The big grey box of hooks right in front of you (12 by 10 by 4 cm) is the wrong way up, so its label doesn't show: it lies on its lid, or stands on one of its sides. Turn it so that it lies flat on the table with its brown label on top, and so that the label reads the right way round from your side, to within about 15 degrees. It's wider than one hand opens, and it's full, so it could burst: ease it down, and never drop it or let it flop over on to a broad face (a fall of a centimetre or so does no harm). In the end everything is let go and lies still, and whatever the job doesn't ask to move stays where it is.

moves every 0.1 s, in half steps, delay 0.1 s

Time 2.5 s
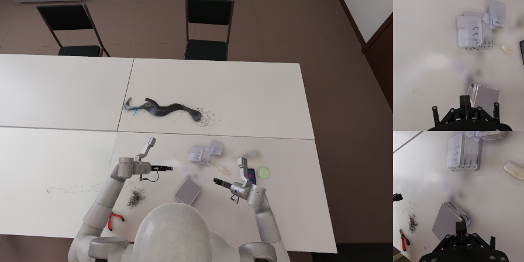C564 R518778319441568543574567494000e576744215 L461781336559578520581445478000e388740253

R481538447482500507500 L509526473480508497500
R471538444481500513500 L516528469476510493500
R471534450483500513500e511486481 L514524473480506495500e487480527
R471532456483502511500e513486487 L513522475482506495500e487478525
R476532457484500509500 L509522477484506497500
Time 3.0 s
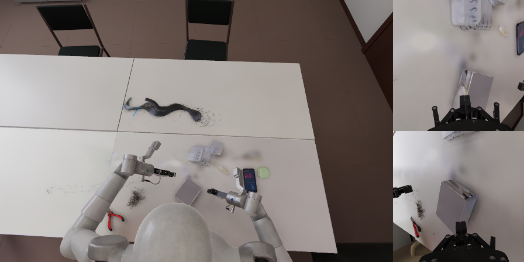C564 R510785307434567534566573483000e580740210 L465787329564577501576437484000e384735260

R478528463486500507500 L509520479484506497500
R482522471488502507500 L509516483488506497500
R487514481492502504500 L506510492492504498500
R487512483494500504500e510492499 L500510494494502500500
R487512485494500504500e512492503 L502508492494502498500e487478519
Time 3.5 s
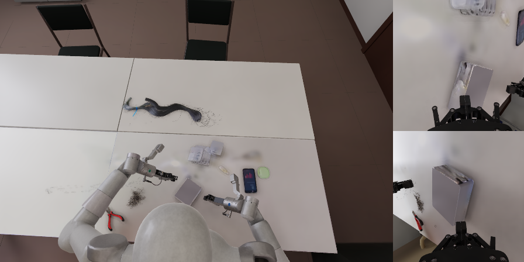C564 R506790300430566528561575475000e580739207 L467791325566574490573433489000e384732264

R493514484494500502500 L504508492494502498500e485474519
R493510488494500502500 L496510496496502500500
R491510486494500502500 L502506494496502498500
R491510488496500502500 L504508492494502500500e493482516
R491508488496500504500 L508506492494502498500e491476523
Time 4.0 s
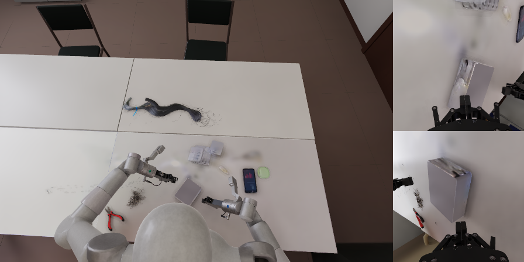C564 R504793297429566525560575472000e581738207 L468793322568572485572431491000e382729267

R494506492 L496504500
R496504494 L494504502
R498502496 L496502502
R498502496
hold
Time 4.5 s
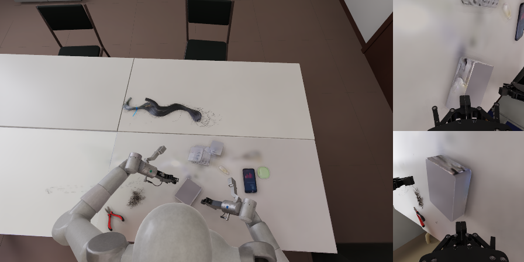C564 R503794296428565525559576471000e580739207 L468794322568572483571430492000e382727270

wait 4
R491520513 L508520500
R485536523 L514538501
R484532529 L520538497
R487522523 L516524497e505490520
R485514519 L518516493e497480522
R485512515 L512514491
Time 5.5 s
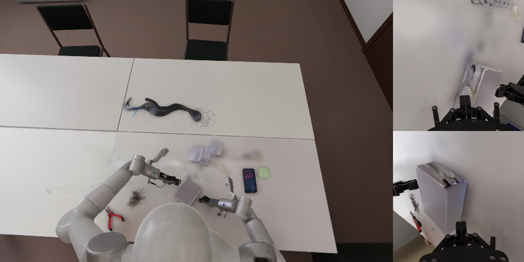C564 R500801300428565524559576471000e577742211 L471801322568572484571430492000e384728272

R487510515 L513512489
R491506513 L514506493
R491500513 L516504491e499486514
R491500513 L515502489e497482516
R493500510 L508500492
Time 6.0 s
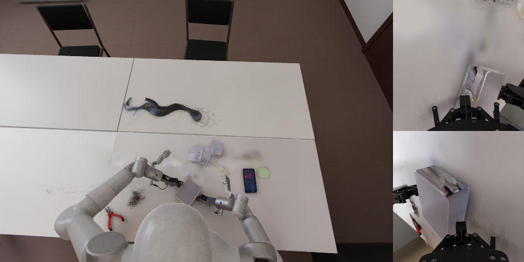C564 R497803302428565524558576471000e574745214 L474804320568572484572431492000e384726274

R494498508 L508498494
R494498508 L510498493
R494494508 L510494493e499488512
R494490506 L512490491e497484514
R494488504 L510490491
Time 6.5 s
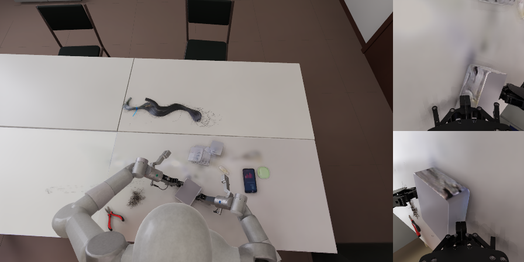C564 R496804303428566524559575471000e573745215 L474804320567573485573432492000e383724275

R494488506 L512494493
R494490504 L512494493
R494490504 L512494493
R494490504 L512494493
R494490504 L512494493
R494490504 L510494493
R494490504 L510496493
R494490504 L510496493
R494490504 L510494493
R494490504 L510496493
R494490504 L510496493
R494490504 L510496493
R494482504514490499500 L510486491510512493500
R494472506526480497500 L510478491519524489500
R492464502530474500500 L507470490521526485500
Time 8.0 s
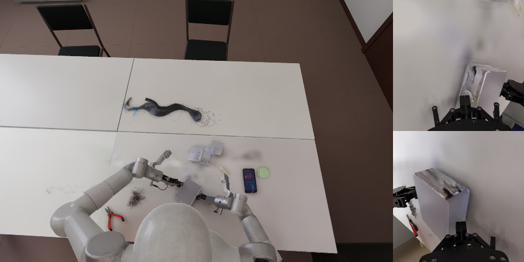C564 R497803303429566525562575478000e575745215 L474802319567572485570431484000e382722276

R492460502530474502500 L510464491521524483500
R494462500530476502500 L509466489523524481500e484476503
R494466498532476504500e551470519 L509470487523524481500e484474503
R494468498534476504500e549468521 L507474484523522483500
R496470498534476500500 L509474483523522483500
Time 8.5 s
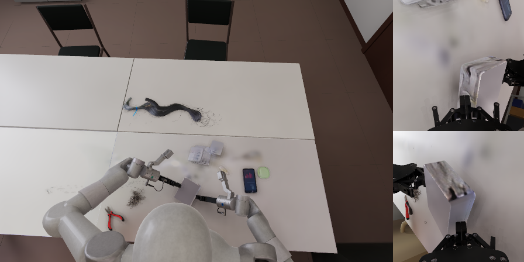C564 R496796303423558526563577514000e585739218 L474796319574566485554429454000e378718275

R494474496532476498500 L507478482523522485500
R494476496532478496500 L507482486525522487500
R498478500532478494500 L505484482526522491500
R498476500532478494500 L505486482528522492500
R498478502534480492500 L505486482528522492500
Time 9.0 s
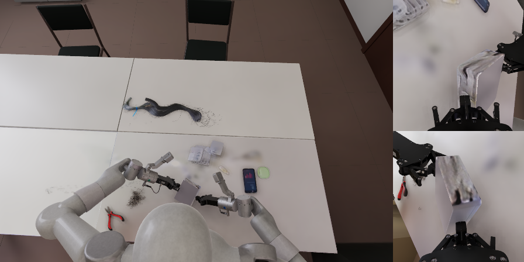C564 R496792301420555524559565547000e593733222 L474791316577562486536440429000e375714274

R496478500534478492500 L505488480526522493500
R494478498532478494500 L505488480526522493500
R496480502532478494500 L505488480528522492500
R496480500532478494500 L505488480528522492500
R496480500532480494500 L505490480528522492500
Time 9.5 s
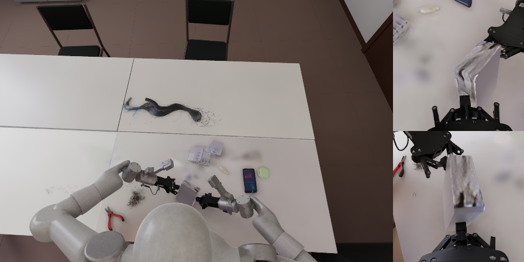C564 R496790299420555523551544574000e598728225 L473789314578562488518460410000e373712272

R496482500532480494500 L505490482528522492500
R496482500534478492500 L505492482526522495500
R494482498534478492500 L505492484528522494500
R492482496532478494500 L505492486528522492500
R492484496530476496500 L507494486528522492500
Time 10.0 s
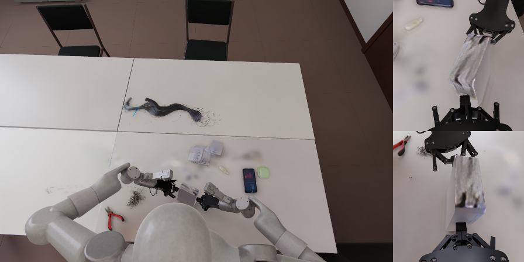C564 R497789299420556523538516591000e601724227 L473788311578561489498485401000e371710270

R492486496532476496500 L507494486530522494500
R492486500532478494500 L507492486530520494500e495506486
R492488498530478494500 L507492486528520492500e497506488
R492486500532478496500 L510492491528520492500
R492486500532478496500 L510492493530522492500
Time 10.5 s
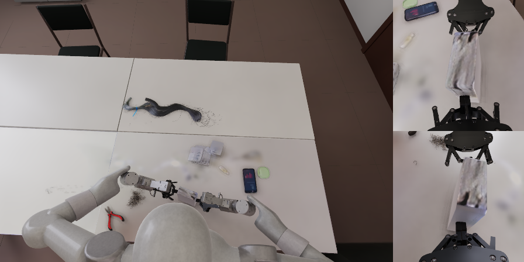C564 R497788298420556522518488598000e603722229 L472788309578562490479512403000e370710268

R494490502532478494500 L510492491530522492500
R494490502532478494500 L510494491528520492500
R494490502518488499500 L510494493516512493500
R494492504 L510494493504504496500
R494492506 L510494493
